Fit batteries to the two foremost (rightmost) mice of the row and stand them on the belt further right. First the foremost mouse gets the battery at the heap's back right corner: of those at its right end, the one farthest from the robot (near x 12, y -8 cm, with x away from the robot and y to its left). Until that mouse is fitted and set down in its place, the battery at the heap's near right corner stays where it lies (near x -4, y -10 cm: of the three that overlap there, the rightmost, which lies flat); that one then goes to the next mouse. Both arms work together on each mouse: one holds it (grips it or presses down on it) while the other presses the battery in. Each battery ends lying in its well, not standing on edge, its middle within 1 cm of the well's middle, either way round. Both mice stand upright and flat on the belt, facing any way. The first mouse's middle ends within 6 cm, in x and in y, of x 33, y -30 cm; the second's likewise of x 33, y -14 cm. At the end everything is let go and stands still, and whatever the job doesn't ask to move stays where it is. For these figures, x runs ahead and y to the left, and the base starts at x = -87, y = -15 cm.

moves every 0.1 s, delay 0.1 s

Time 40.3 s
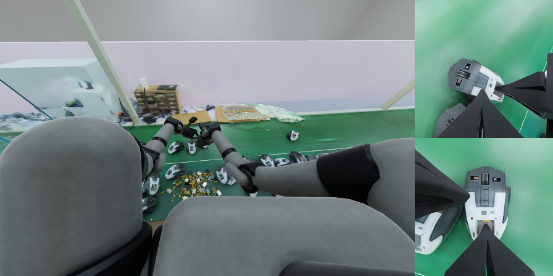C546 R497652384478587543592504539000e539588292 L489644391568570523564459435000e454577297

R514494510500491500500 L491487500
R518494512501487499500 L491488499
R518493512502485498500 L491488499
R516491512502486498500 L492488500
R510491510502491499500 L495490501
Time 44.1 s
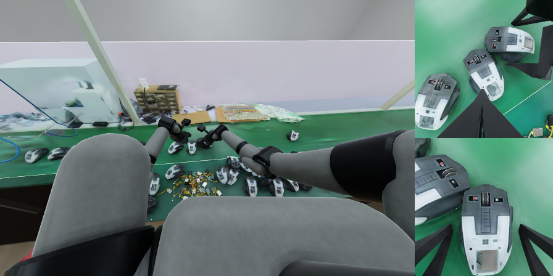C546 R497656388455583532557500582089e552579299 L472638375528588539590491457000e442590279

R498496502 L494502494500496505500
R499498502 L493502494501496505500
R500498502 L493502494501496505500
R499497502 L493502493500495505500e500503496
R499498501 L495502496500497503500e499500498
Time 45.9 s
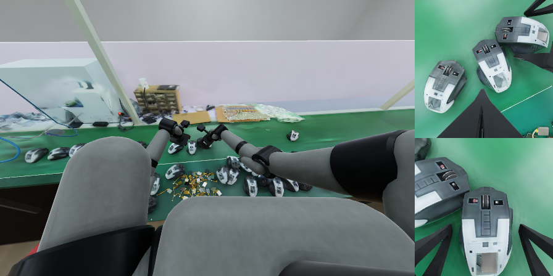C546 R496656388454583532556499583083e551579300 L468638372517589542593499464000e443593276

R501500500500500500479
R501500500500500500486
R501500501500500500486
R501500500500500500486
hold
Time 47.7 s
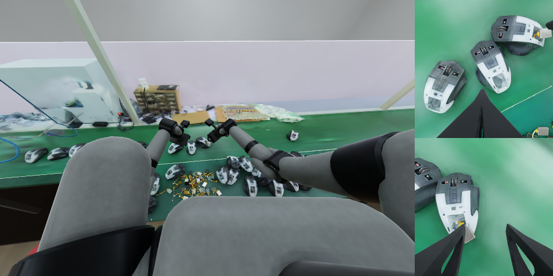C546 R508648391458583538566499575054e560582297 L468638372517589542593499464000e443593276

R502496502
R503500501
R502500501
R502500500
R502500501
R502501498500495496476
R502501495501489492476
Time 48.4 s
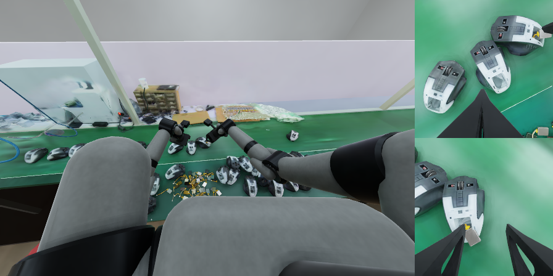C546 R507647391457582538566500576049e560582297 L468638372517589542593499464000e443593276

R502501493501485490486
R504501494501485490500
R506502495501485490500
R504502495501485490500
R504502494501485490500
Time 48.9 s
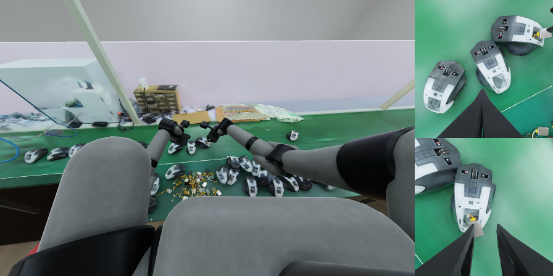C546 R506647388463588529545489589029e562577300 L468638372517589542593499464000e443593276

R504501494501485491500
R505501495500486490500
R506502495500486490500
R503500496500491494500
R501499498500496498500
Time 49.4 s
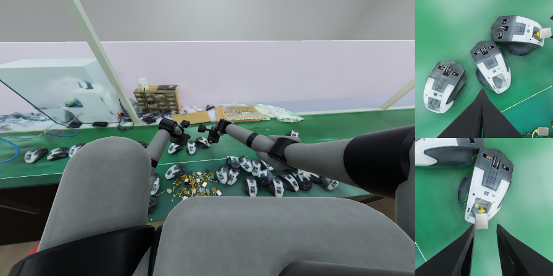C546 R507648385471593523521483596029e562572302 L468638372517589542593499464000e443593276

R503501500
R503501499
hold
hold
R502501499
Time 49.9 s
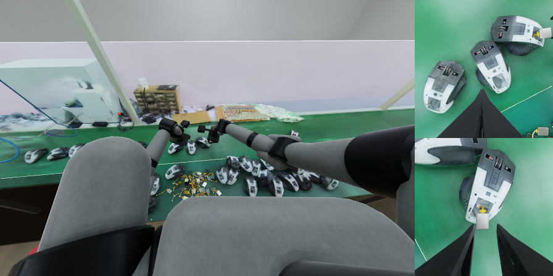C546 R507648385471593522520483597029e562571302 L468638372517589542593499464000e443593276

hold
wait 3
R499502500498500501500
R498505499496499502500
R498507498494500502500
R493504500497500502500
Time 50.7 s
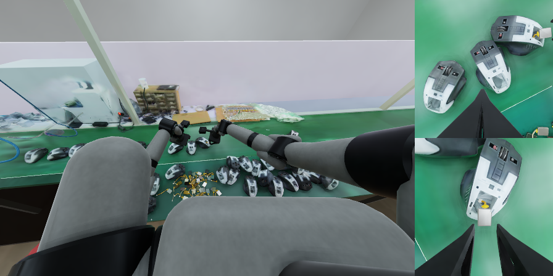C546 R509651384471594518519487597029e562571303 L468638372517589542593499464000e443593276

R491502501
R492502501
R495501501
R496500500
R495499500
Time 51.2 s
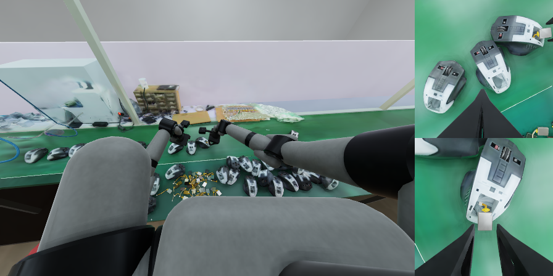C546 R508652384471594516518489598029e559570303 L468638372517589542593499464000e443593276

R495499500
R495499500
R496499500
R497499500
hold
R498499501
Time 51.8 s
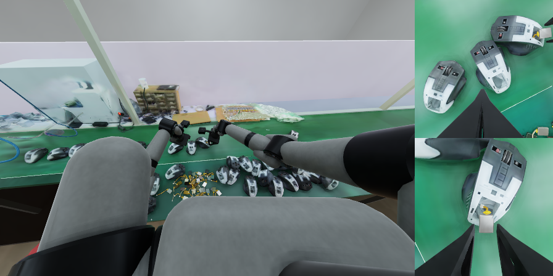C546 R508653384470594516518489598029e559570303 L468638372517589542593499464000e443593276

hold
hold
hold
hold
hold
R501499500500500500482
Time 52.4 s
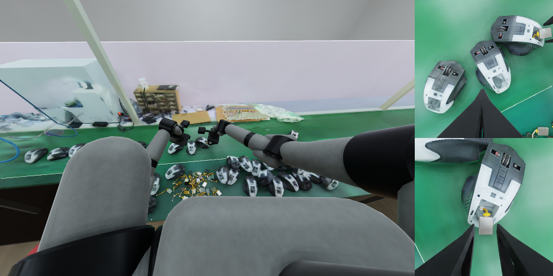C546 R507652384470594516518489598029e559570303 L468638372517589542593499464000e443593276

R501499500500500500481
R501499500500500500489
R500500499499500500494
R500500499500500500494
R501499500500500500494
R501499500500500500504
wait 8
R499494500499502501500 L503501502500499498500
R499489500499504502500 L506501504501498496500
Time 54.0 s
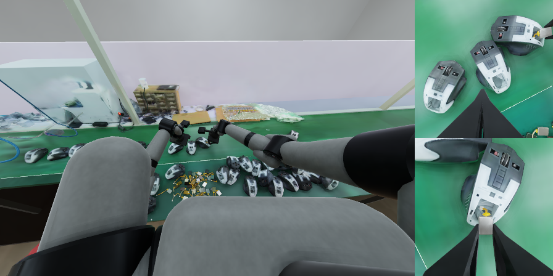C546 R507652384469594516519489598018e559571303 L468638372517589542593499464000e444593276

R499490499498509505500 L515502510503496491500
R499493498497514506500 L523503514504494486500
R499497497496517507500 L528505515504493484500
R498499495495517508500 L529505515504493484500
R499501497497510505500 L518503510502496490500
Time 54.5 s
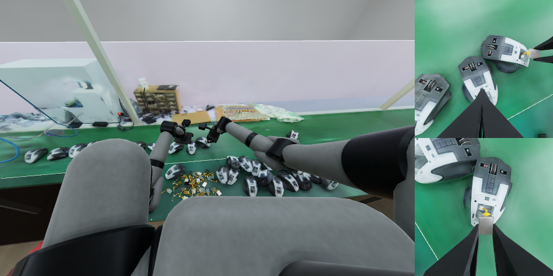C546 R505647384463591519539497592018e561573302 L477639378529583548594484471000e451597276

R500501497498509504500 L515502509502496492500e509502502
R499500498498511505500 L516501511503495491500
R498499498498511505500 L515501511503495491500
R499502497498506502500 L510500506502497494500
R498501498 L508501505501497495500
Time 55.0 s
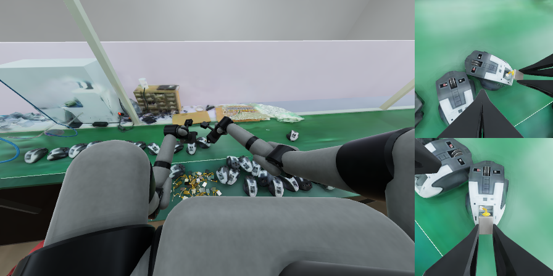C546 R505647383459589522553504585018e562578299 L484641382538576553593471476000e458600277

L507501506501497495500
L508501506501497495500
L507500505501498495500
L506501504501498495500
L506500505501497495500
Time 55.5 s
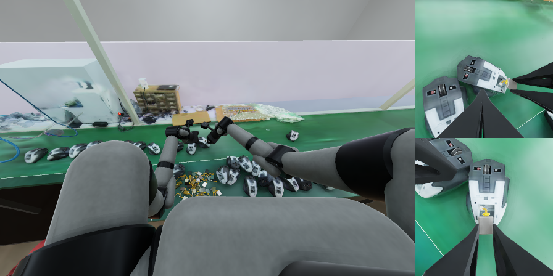C546 R505647382459589522554504584018e562578299 L488641384541572555591464479000e461601277

L508501504501497495500
R498498500 L506500503501499497500
L502500501
hold
L500498501
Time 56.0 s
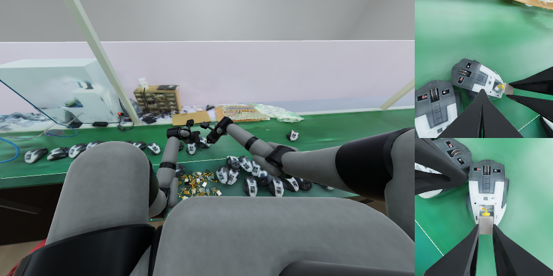C546 R505647383459589522554504584018e562578299 L490642385543570557590460481000e463601277

L501498501
hold
R499505501 L502504505
R498508502 L503509508
R498508502500500501500 L502509507
R497504503 L505503507
R497502503 L504502507
R497502503 L504505505501500500500
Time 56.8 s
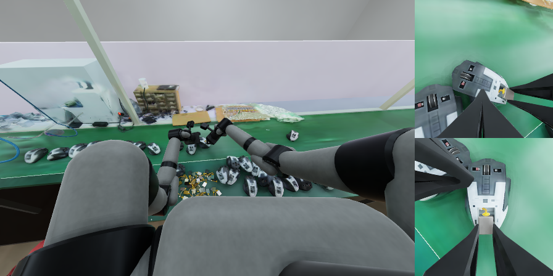C546 R504650383459588521555506583018e560578300 L490646388544570557589459482000e464600279

R498500503 L503503503
R499500502 L504503501
L504505500
R500499502 L505507499
R501499502 L504506498
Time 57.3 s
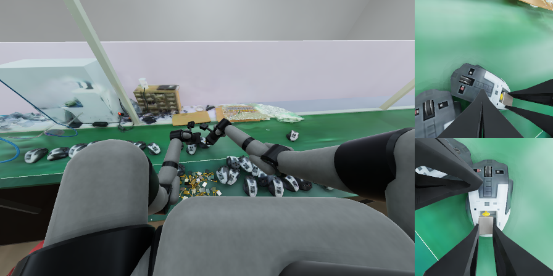C546 R503651383458588521555506583018e558578300 L491647389543568559589459482000e464600280

R501499502 L503504497
L503504497
L503504497
L503504497
L503504497
L503504497
L503504497
L503504497
R501499501 L503504497
R502498503 L503504497
R501498502 L502504497
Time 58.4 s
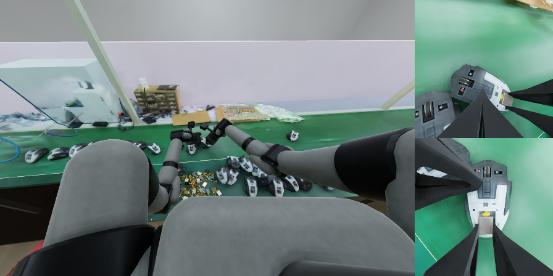C546 R503651384459588522555505583018e558578300 L491648390543568559589459481000e465600280

R499498501 L502504497
R497498499 L502504497
R497499499 L502504497
R498499499 L502504497
R498499499 L502504497
L502504497
R498499499 L502504497
R498499499 L502504497
L502504497
L502504497
L502504497
R499500498 L502504497
R499500497 L502504497
R500500499 L502504497
